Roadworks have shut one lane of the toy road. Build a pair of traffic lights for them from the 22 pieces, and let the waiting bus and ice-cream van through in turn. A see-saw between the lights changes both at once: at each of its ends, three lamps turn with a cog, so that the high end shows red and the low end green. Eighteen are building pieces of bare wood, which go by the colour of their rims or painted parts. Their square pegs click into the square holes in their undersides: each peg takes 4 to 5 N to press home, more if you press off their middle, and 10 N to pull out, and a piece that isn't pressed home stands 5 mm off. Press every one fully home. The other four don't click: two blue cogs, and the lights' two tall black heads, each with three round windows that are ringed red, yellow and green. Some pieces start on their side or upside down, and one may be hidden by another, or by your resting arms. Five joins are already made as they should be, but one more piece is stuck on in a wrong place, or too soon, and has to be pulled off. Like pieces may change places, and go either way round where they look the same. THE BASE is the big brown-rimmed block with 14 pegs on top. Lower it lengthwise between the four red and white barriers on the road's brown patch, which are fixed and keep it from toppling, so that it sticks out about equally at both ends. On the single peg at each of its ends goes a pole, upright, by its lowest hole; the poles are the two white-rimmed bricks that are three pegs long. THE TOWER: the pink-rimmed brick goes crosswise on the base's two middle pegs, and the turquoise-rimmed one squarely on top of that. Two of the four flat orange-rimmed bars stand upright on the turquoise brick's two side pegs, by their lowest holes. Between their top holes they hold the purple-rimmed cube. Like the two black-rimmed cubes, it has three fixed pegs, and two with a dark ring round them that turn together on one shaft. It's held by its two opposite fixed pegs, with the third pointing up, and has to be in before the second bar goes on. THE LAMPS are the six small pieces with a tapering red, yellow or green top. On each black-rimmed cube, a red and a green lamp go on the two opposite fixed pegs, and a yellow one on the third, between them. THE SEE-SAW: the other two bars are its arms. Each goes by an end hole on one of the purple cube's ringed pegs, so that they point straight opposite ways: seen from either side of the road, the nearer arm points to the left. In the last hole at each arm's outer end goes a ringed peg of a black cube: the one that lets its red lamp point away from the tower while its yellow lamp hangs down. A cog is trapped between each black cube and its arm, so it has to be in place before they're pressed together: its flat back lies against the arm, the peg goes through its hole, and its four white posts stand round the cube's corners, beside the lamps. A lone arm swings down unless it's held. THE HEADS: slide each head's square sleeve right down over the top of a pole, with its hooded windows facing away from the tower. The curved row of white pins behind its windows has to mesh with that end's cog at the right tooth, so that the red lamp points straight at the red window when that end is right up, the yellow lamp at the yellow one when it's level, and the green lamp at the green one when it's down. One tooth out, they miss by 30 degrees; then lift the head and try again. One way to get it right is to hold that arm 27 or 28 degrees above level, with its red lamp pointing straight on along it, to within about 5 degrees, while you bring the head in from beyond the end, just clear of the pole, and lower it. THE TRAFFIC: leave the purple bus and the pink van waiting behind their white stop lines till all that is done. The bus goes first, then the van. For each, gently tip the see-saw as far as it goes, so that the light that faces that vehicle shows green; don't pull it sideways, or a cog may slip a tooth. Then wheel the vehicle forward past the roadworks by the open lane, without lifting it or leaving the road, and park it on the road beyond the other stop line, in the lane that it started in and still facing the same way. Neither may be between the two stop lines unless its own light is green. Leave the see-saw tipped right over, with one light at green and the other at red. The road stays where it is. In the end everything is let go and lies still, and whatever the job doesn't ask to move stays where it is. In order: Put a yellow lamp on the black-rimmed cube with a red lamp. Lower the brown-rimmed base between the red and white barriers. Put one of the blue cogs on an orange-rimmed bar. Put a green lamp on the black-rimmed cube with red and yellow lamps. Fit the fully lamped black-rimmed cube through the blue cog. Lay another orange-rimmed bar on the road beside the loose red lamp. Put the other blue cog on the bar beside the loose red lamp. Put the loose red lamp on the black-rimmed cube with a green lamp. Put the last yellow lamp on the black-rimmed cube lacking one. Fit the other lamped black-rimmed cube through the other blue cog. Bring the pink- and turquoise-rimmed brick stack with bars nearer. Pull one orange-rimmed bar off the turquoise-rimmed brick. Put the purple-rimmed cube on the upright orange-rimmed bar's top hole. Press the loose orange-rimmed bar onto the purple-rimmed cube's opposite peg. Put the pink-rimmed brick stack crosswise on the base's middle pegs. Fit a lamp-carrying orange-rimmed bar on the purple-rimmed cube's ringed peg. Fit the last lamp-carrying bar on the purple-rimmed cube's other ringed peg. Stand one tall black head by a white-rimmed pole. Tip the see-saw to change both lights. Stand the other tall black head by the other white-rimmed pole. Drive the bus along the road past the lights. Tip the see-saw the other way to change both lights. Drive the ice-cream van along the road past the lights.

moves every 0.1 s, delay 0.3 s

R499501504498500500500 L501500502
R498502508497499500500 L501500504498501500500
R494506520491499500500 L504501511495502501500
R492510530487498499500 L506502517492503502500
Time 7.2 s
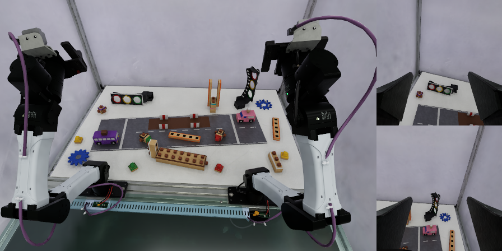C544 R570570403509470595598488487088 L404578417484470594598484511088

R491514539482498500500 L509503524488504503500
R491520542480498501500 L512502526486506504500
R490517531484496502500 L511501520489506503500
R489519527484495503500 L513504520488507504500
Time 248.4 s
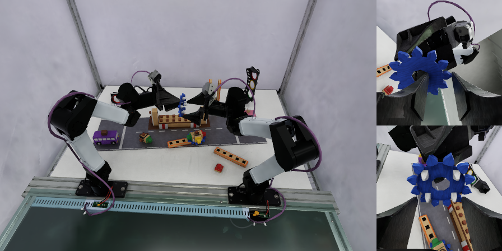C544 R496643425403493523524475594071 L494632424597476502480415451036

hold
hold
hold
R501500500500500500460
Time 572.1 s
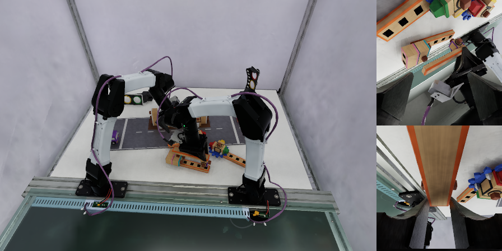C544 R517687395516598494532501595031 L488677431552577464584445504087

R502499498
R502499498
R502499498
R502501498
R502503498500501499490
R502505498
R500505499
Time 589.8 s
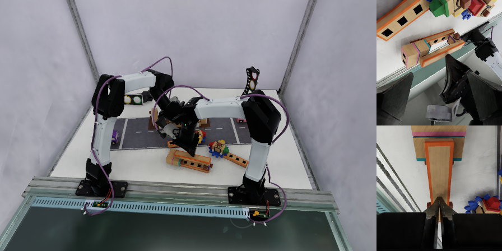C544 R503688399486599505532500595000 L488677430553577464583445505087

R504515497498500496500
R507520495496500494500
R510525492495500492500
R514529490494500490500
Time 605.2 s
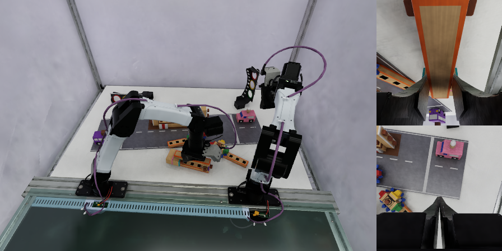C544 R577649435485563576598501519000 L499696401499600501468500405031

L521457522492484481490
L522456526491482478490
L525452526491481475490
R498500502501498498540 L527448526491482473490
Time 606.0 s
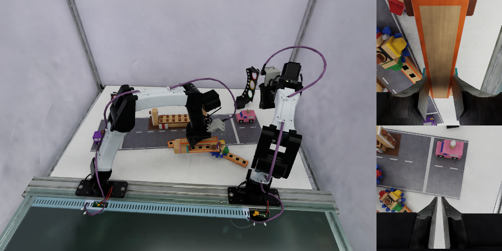C544 R577649435485563576598500519023 L508682412521597493488495401031

R485500514506487492533 L524442521497490473490
R483500517507486490510 L524436529498489470490
R480501519508484489505 L523434532498489469490
R481502517507485490500 L522437526499491471490
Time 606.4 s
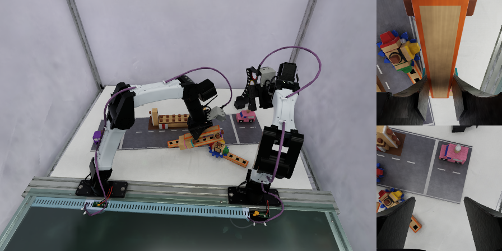C544 R573650437481562576596497527081 L512677419535593490498490401031

R481503518508485490500 L522433532500491469490
R480502518509485489500 L521431534501492467490
R484501515507488491500 L519435526502494471490
R488500513506490492500 L517437523503496473490
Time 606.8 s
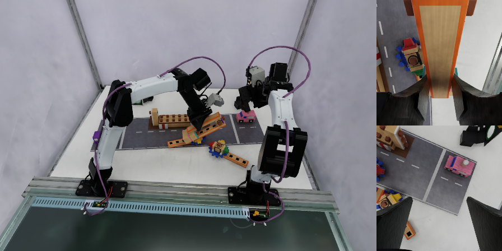C544 R567651441474559576590488541087 L515672427549587491507486401031

R487501513507490492500 L515436525503496472490
R479503515509486490500 L515433532503496468490
R477504514508486491500 L513434534504495469490
R475504514510486490500 L508435541505495467490
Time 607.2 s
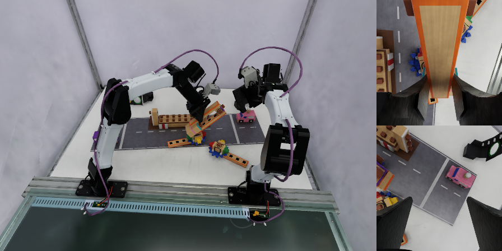C544 R562651444468557576584479551087 L517667435561579493512483402031

R475504515511486490500 L505438540505496467490
R476503513510487491500 L505442532505498469490
R474504513512486490500 L501444536507499469490
R471504514513485489500 L498443538509500468490
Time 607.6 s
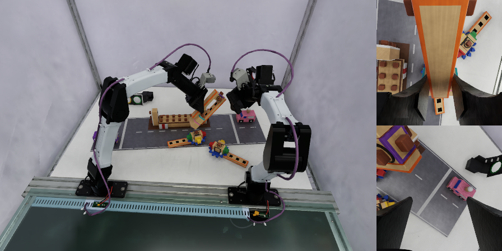C544 R555653447462555574575472559087 L518662444572569498515481403031

R476504511511487491500 L499443530509501470490
R471505510513486490500 L493444531511502470490
R469506510515485490500 L490445530513503470490
R460510506517482490500 L484449527515504470490
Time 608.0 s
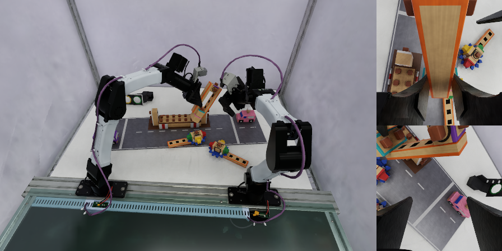C544 R545656449453551571561460569087 L517660457584554502518476405031

R457511505518481490500 L479451527516504471490
R471505506515487492500 L485448518516504476490
R471502504516488493500 L484447514517505477490
R469502502517487493500 L482449510519506478490
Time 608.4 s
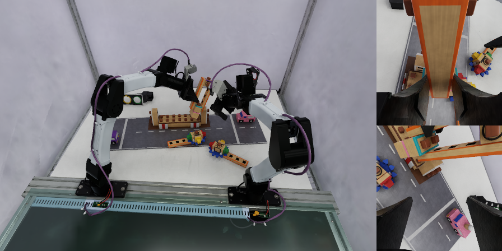C544 R533660450444548567544449574087 L512662466592539506517474405031

R474503501515489494500 L483453505517506480490
R471507497515488494500 L476460505517506481490
R470507496517488494500 L471462505519506481490
R474505496515490495500 L476461501518506483490
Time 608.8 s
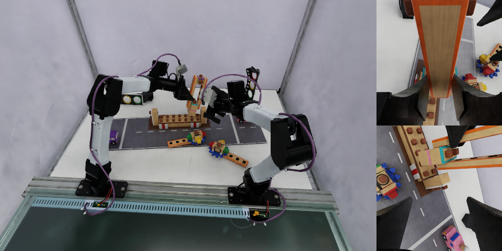C544 R523664449435544562529439573087 L507663471596527508514477404031

R472506493516489495500 L471464498519506484490
R475503493516490496500 L470463496521506485490
R478501494515491496500 L474464494520506487490
R482501496512493497500 L476467494519506488490
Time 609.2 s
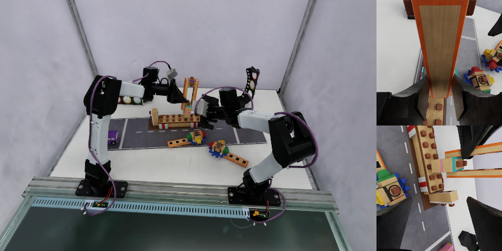C544 R514668445429541557516430570087 L499667474598518508512480403031

R489498500511496498500 L481467495519505490490
R491498500509498498500 L483470493518506491490
R494499500507499498500 L487471494515505492490
R496498502505500499500 L490473497513504493490
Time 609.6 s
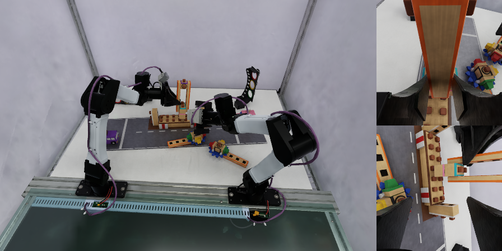C544 R507670442424537553506423564087 L492669473599510508509486401031

R499498505504501499500 L493476499511503494490
R500500504503502499500 L494481499510502495490
R501500504502502498500 L494486500508502496490
R501500504502502499500 L494488500507502497490
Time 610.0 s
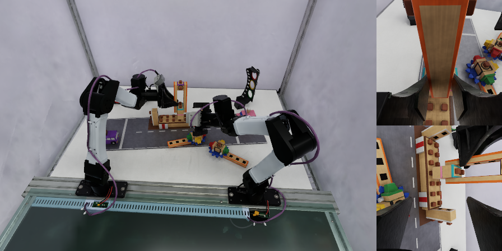C544 R505670441422535552504420560087 L489669471600505506506492401031

R501500503502502498500 L494491501506501497490
R501500503 L494494502505501497490
R501500503 L494495502505501498490
R501500503 L494492503505501498490
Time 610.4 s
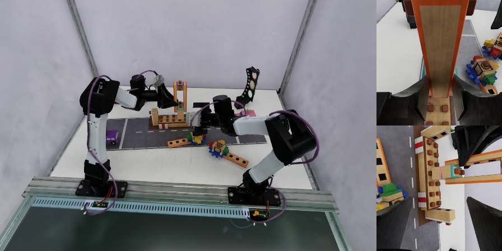C544 R505670441422534552504420559087 L489669471600503505505495400031

R501500503 L494488503505501498490
R501500503 L494487503505501498490
R500500503 L494487503505501498490
R500500502 L494487503505501498490
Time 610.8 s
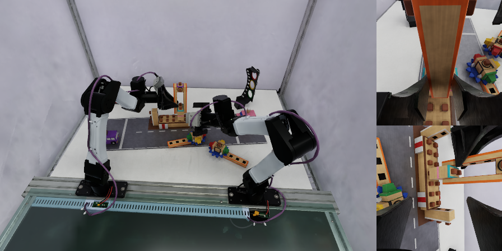C544 R505670441422535552504419559087 L489671470600503505505495400031

L494487503505501498490
L494487503505501498490
L495487503505501498490
L497487502505501498490
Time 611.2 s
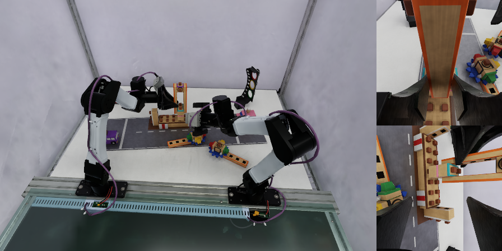C544 R505670441423535554503419558087 L489671470600503505505495400031

L500489501504501498490
L501490500503500498490
L501491501
R500498501 L501492501
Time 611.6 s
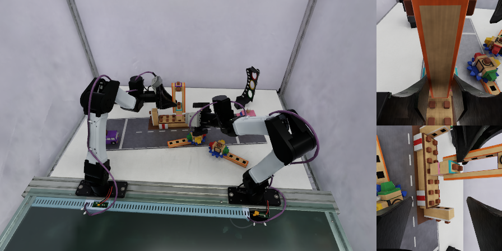C544 R505670441423535554503419558087 L487670471600503504505497400031

R500498501 L501494500
R500498501 L501494500
R500498501 L501495500
R500498501 L501495500
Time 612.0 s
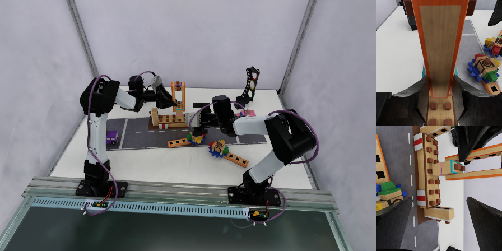C544 R505670441423535554503419558087 L487669471600501504504499400031

R499498501 L501495500
L501495500
L501495500
R500498501 L501495500
R500497501 L501495500
R500497501 L501495500
R499497501 L500496500
R499497501 L500496501
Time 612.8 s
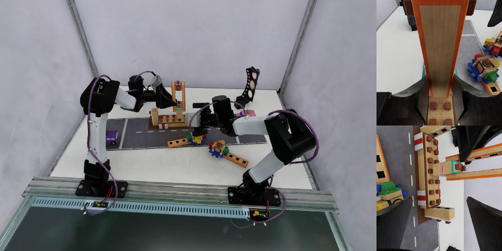C544 R505670441423536554503419558087 L487669471600501504504499400031

R500498501 L500499500
R500497501 L500501500
R500498501 L500504499
R500498501 L500507499
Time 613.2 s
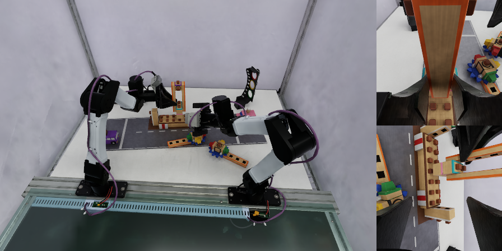C544 R505670441423536554503419558087 L487668471600501504504498400031

R500498501 L500510498500500501490
R499498500 L500511499
R500497501 L500511499
R500498501 L500511499
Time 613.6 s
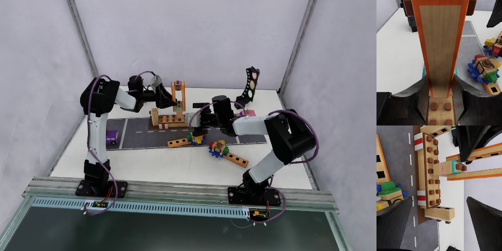C544 R505670441423536554503419558087 L487668471600500504504500400031

R500498501 L500511499
R500498500 L500510499
R500498500 L500510499
R500498501 L500510500
R500498501 L500509500
R500498501 L500509500
R500498500 L500508500
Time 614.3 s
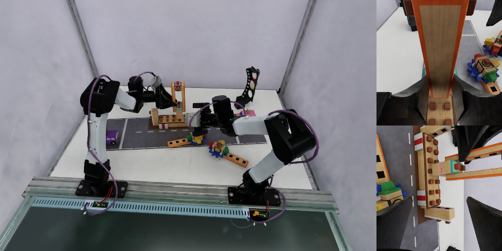C544 R505670441423536554503419558087 L487669471600501504504500400031

R499498500 L500508500
R500498501 L500508500
R500498501 L500508500
R500498500 L500508500
R500498500 L501508500
R500498500 L501507500
R500498500 L500504500
R500498501
R500498501
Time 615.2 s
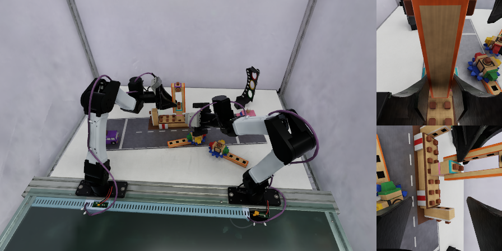C544 R505670441423535554503419558087 L487670471600501504504500400031

R500498500
R500498500
R500498500
R500498501
R500498500
R500498500
R500498500
L501502500
R500498500 L501503500
R500498500 L501503500
L501504500
L500505500
L500506500
L500504500
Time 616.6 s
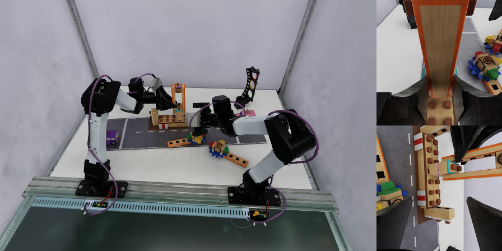C544 R505670441423535554503419558087 L487671471600501504504499400031

L501503500
L501503500
L501503500
L500503500
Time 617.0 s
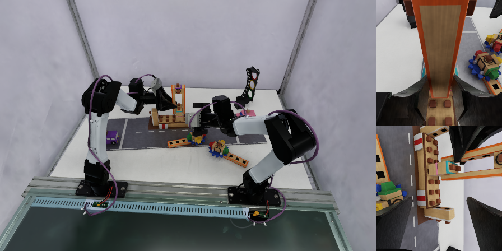C544 R505670441423535554503419558087 L487672471600501504504500400031

L500503500
L500503500
L501503499
L501501499
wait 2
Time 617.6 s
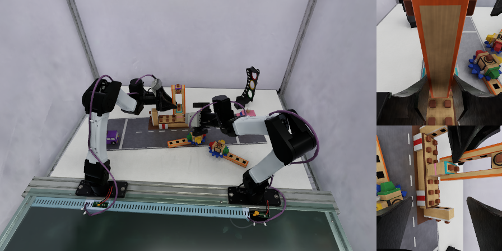C544 R505670441423535554503419558087 L487673471600501504504499400031

hold
L499510497496500501490
L498520494491500502490
L498529492487500504490
L497535490484500504490
L497539489482500505490
L496544488480500506490
